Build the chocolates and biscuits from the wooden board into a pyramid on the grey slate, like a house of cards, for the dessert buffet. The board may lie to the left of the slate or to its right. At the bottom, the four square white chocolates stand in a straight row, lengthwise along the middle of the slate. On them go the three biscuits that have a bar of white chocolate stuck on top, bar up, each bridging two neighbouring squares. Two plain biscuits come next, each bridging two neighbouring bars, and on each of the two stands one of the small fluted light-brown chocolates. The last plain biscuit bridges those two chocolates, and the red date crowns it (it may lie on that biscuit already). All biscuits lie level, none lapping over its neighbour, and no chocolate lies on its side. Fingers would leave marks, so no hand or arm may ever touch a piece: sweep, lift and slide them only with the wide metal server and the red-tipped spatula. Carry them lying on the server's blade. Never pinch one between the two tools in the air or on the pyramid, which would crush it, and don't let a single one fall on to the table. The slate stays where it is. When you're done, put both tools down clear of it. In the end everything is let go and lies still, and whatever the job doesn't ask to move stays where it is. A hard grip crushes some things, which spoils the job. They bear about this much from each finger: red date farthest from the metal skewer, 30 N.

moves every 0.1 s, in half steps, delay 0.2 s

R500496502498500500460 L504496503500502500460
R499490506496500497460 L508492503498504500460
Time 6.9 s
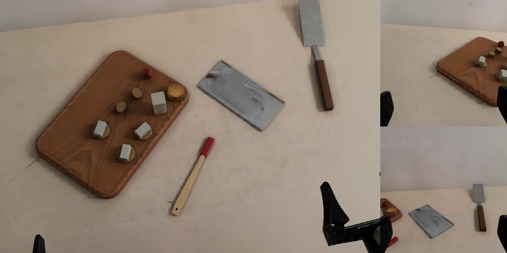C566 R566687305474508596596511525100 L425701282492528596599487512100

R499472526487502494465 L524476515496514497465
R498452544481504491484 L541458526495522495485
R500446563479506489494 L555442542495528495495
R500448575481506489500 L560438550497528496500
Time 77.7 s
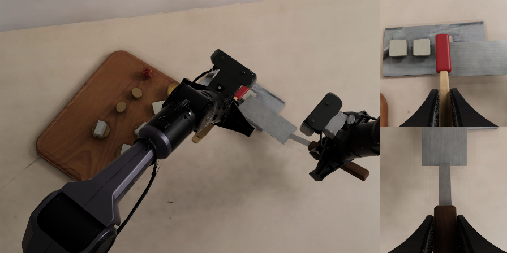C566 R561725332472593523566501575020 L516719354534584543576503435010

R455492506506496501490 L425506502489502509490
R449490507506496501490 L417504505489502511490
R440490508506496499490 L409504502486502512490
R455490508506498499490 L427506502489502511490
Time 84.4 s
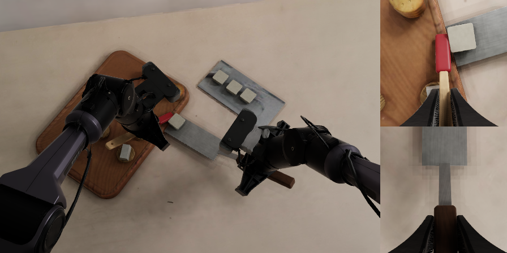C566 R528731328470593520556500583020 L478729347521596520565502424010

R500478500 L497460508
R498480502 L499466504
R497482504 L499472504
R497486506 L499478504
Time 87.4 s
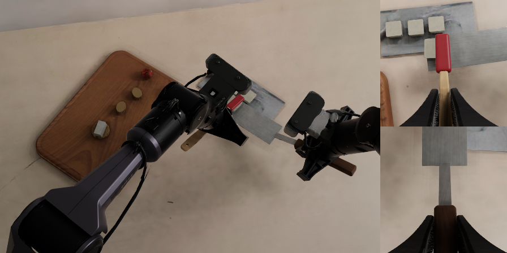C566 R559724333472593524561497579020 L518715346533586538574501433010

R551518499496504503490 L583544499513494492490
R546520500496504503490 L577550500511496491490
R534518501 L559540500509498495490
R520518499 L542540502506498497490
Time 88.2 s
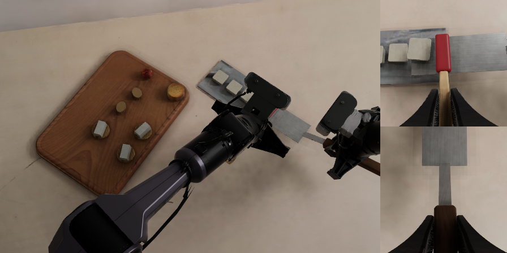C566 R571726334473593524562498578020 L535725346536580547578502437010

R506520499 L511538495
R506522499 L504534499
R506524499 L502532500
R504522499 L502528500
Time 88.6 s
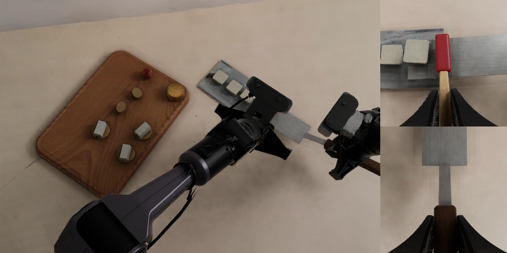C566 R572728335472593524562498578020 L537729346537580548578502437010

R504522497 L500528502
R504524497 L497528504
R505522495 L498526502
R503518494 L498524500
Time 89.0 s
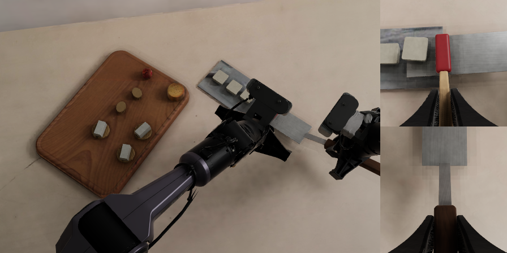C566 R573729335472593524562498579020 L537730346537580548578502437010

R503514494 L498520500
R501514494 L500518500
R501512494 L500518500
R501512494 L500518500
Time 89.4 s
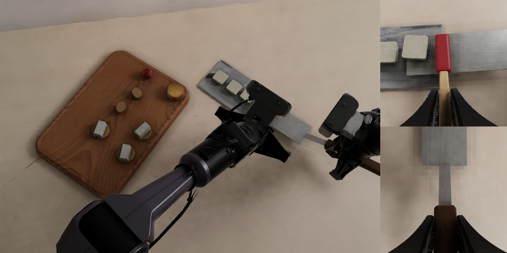C566 R573730335472593524562498578020 L537731346537580548578502437010

R501510494 L498514500
R501506496 L498510500
R500504498
hold
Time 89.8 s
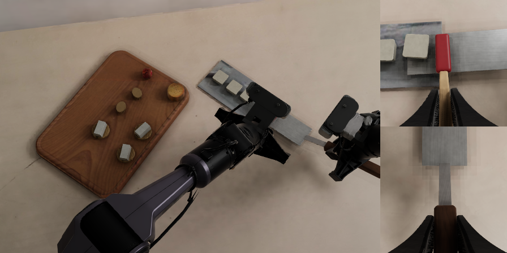C566 R573731335472593523563500578020 L537733346537580548577502436010

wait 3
L500504500
R502502500 L498506502
R502504502 L498512502
R502506502 L496518501
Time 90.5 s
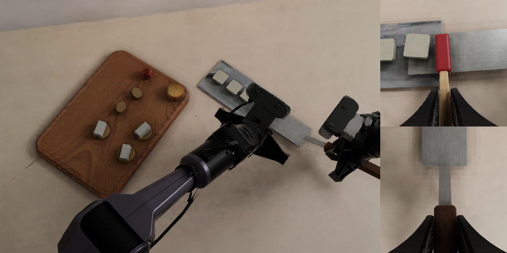C566 R573732335472593523563500578020 L537734346537580548577502436010

R500506502 L498518502
R500504502 L497516504
L498508502
L498504502
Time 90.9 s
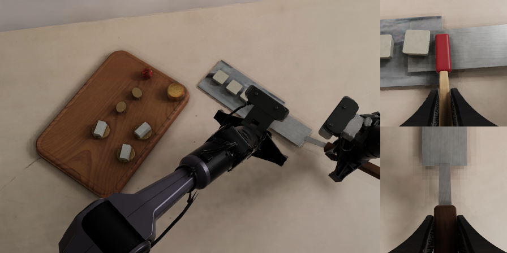C566 R573733335472593523563500577020 L536736346537580548577503436010

hold
hold
hold
hold
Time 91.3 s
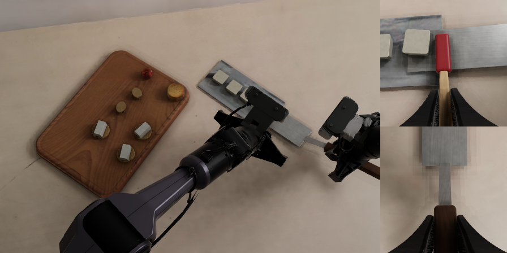C566 R573733335472593523563500578020 L536737346537579548577503436010

L498502502
L496502503
R500494500502502500490 L493502505500496500490
R502490502504502499490 L493502507
R504492497 L496502503
R507492495504504499490 L498500502
R509494491
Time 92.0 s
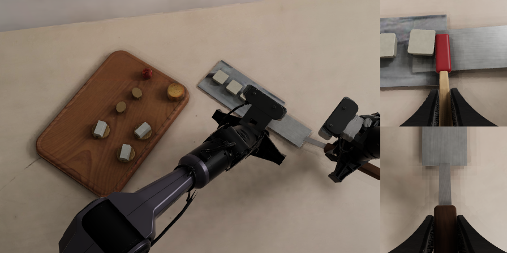C566 R573733334472593524564500577020 L535737347537579549577503437010

R510494489502504500490
R510494489502504500490
R510494487502506500490
R510494487502506498490
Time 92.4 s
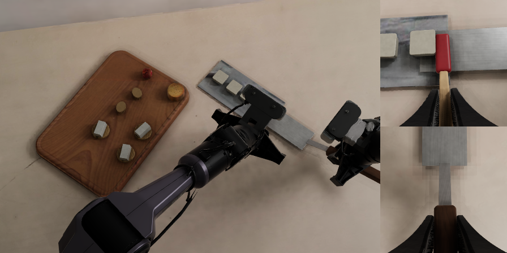C566 R574733332472593524565500576020 L535737347537579549578503437010

R510494487502506498490
R512494487
R512496487502506500490
R510496489 L502500498
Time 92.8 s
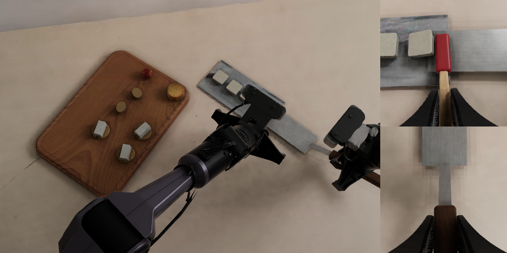C566 R576733330473593525567499574020 L535737347536579549578503437010

R507496491
R505492495 L507490495
R503492496 L509484493500502500490
R502490498 L509480493
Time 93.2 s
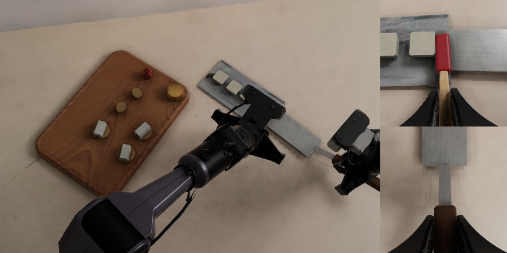C566 R577733328473593526569500573020 L535737347536579549578503437010

R502490500 L507476493
R504490501502502498490 L507472493
R504490499 L509468493
R504490499 L511466493
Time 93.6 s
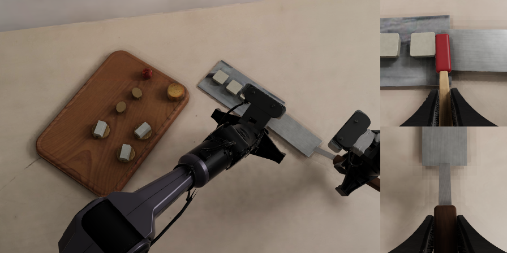C566 R577732328473593526569499573020 L535736347536580549578503438010

R504492497 L511468493
R503494496 L513472494
R503494496 L513474494
R503496496 L515474494
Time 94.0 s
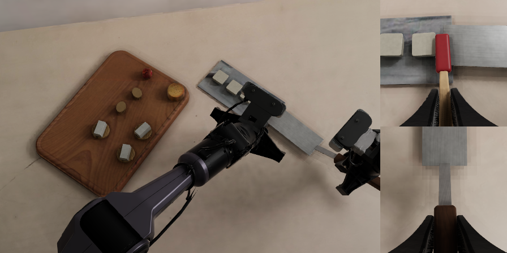C566 R577731328474593528569498572020 L534735347534581548578504438010

R501496496 L515474494
R501498496 L515476494
L513478496
L508486497
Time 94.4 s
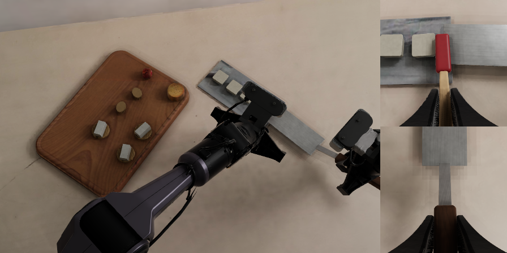C566 R578731328475593528569497572020 L535733347535580548578503438010

L502494498
hold
hold
hold
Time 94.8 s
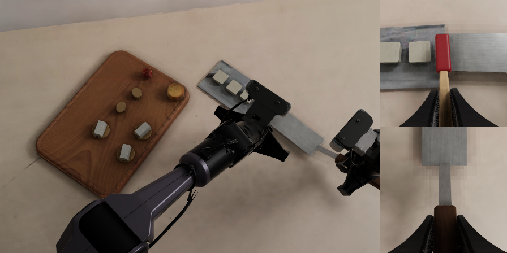C566 R577731328474593527569498572020 L536731347536579549578503437010

hold
R500490500 L498492500
R498480500 L496480499
R483466494 L476460495
R469454492 L459442490498498502490
R453456490502496500490 L435450489
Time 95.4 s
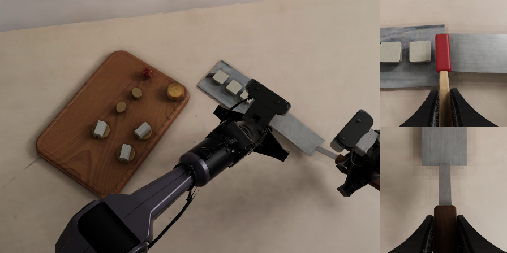C566 R577729326474593527570499572020 L536729346536580548577503437010

R441466488 L419466487496496503490
R437474486502494500490 L409482488496494503490
R434484483500496502490 L407494490496494501490
R432494479500494502490 L411498490498494500490
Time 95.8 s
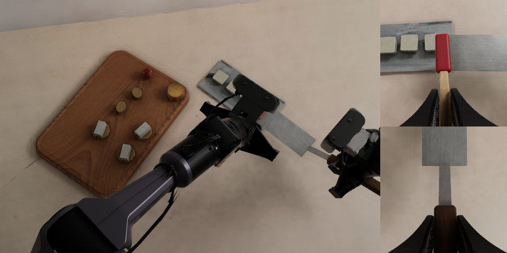C566 R568722324474593527568498573020 L525720342535581547578503437010

R432500479 L411500490498494500490
R455500486 L438502496
R457498492502498498490 L438502494500496500490
R448496493 L430502493500496500490
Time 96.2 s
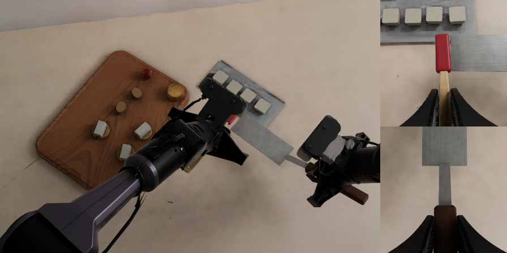C566 R557722319471593523565501576020 L511719339533583546580502439010

R437496490504496501490 L417502489500494502490
R456498494 L438502496
R454498494 L436502496500494500490
R446496493506498501490 L428502492498496500490
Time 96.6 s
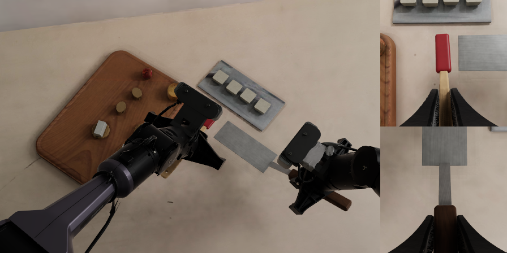C566 R549722316471593522564502577020 L500719337531583546581503441010

R435494489506496501490 L415502487498496502490
R454496496 L436502494
R452494498 L436502494500496502490
R442494496506498501490 L429502490498494502490
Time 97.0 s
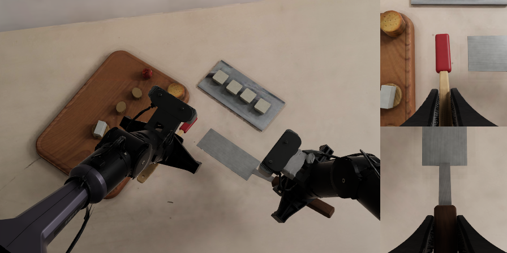C566 R541722312471593521562502578020 L489719335529584545582502442010

R430492493506496503490 L415504485
R447492501506498503490 L437504492
R445492503506498503490 L435504491498496502490
R436494499506496503490 L429504490498494502490
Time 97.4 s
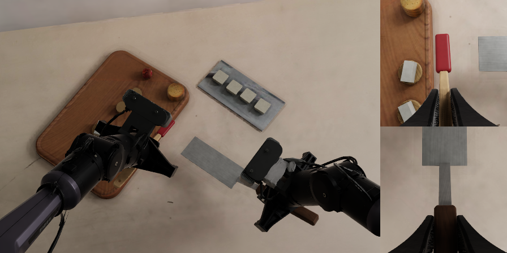C566 R533722309471593520561502579020 L478718332528585544582502444010

R424492494506496503490 L415504485498494502490
R441492500506496503490 L435506487
R441498500505496505490 L435514485496496501490
R438504498505496505490 L431520485496496501490
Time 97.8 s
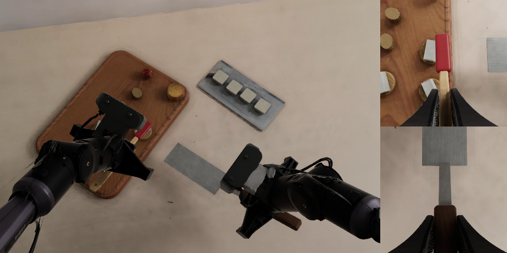C566 R525722306471594520559501580020 L467717330527585545584503446010

R432506495505496505490 L428524482496496503490
R440502498505496505490 L440522484496496503490
R451506504505496505490 L455526488
R459510505505496505490 L467530492
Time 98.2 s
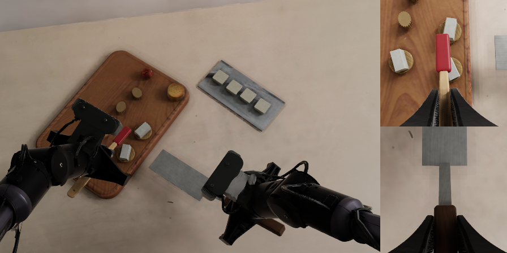C566 R518724304472594519558501581020 L457720328525586544584503446010

R465512505505498505490 L473530494
R467510506505498507490 L476528499
R473504506505498507490 L482524500
R477506507505498505490 L488526498
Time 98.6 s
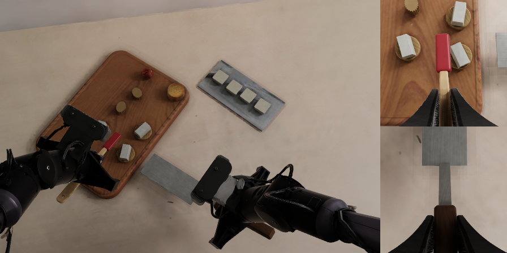C566 R515727303472594519558501582020 L454722327526586544584502446010

R481510506503498504490 L494530497
R483512506 L496532497496496501490
R485514506503496504490 L497532496496496501490
R487514504 L497530496
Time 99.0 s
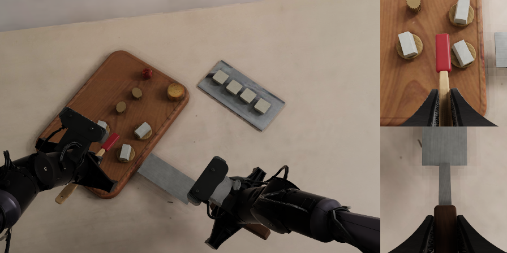C566 R514728304471594520558500582020 L453724327526586545585503447010

R488510502 L499526496
R488506502 L499522496
R488502502 L499518496
R488502502 L497518496
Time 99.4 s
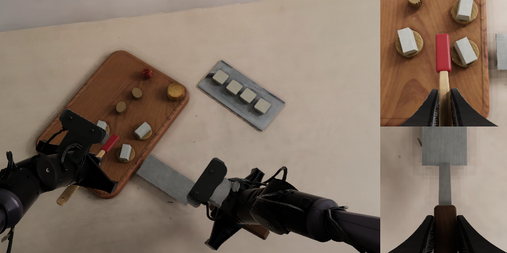C566 R513729304470593520557500582020 L453726327525586545585503448010

R488502502 L497518496
R488500502 L497518496
R490500503 L499514496
R494500501 L498508498
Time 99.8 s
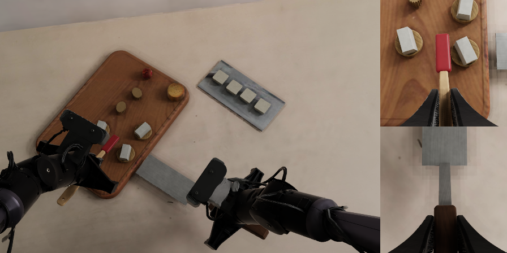C566 R513730304470593521557500582020 L453727327524586544585502448010

R496500501
hold
hold
hold
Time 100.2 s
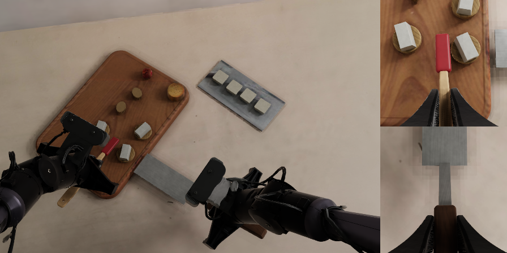C566 R512730304469593521556500583020 L452728326524587544585502448010

L500504500
R498500500 L498506500
R498502500 L498514500
R498504500 L498518500
R498506502 L498522502
R498506500 L498522502
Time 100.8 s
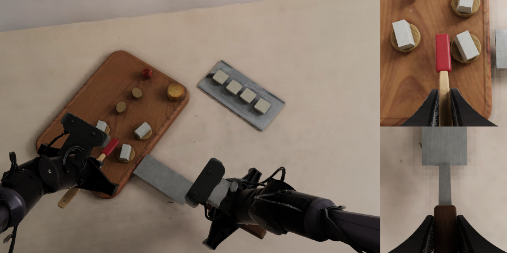C566 R512730304469593521556500583020 L452730326524587543585502448010

R500504500 L498518502
R500504500 L498514502
L498506502
hold
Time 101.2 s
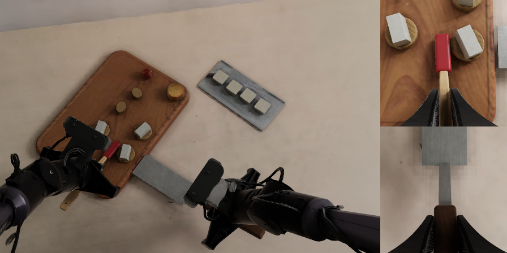C566 R511731304469593521556500583020 L453733326524587544586502448010

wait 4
L500496498
L504490499502500498490
L509492495502502498490
L513492492502506500490
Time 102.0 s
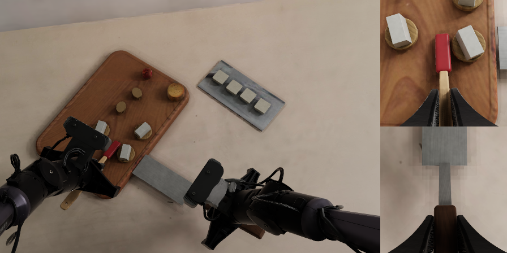C566 R512731304469593521556500583020 L452733327524586544586502448010

L524492485500508500490
L533492480500510500490
L533492480502512498490
L529492482502510498490
